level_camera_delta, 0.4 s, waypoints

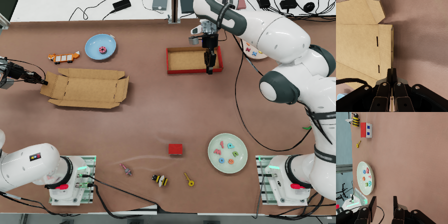R 193 766 480, 6 67 -74, -5 74 67, 31. L -721 870 482, 56 82 -4, -82 57 5, 4. Camera 938, -2 94 33, 100 2 0

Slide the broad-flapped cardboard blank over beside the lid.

R500500500500500500501 L652496448500497500496
